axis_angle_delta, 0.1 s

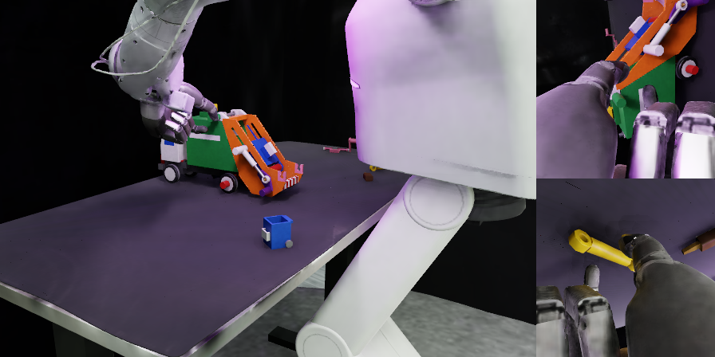R 245 -384 19, 16 21 -96, -78 62 0, 34, tips -41 -73 200, -37 -114 199, -18 -75 99, 1 -78 91, 19 -87 80. L 433 158 183, -39 -81 -44, 74 1 -67, 26, tips -43 78 196, -41 111 196, -17 75 101, 3 76 93, 21 82 84. Camera -227 922 338, 54 -80 -26, -83 -56 0

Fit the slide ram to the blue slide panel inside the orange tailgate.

right position: 0.0 0.1 -0.1; rotation: -0.01 0.63 -0.78 0.2; gripper: 3.7; thumb: 0.0 0.0 0.0; index: 0.0 0.0 0.0
left position: 0.0 0.0 0.0; gripper: 2.8; thumb: 0.0 0.1 0.0; index: 0.0 -0.1 0.0
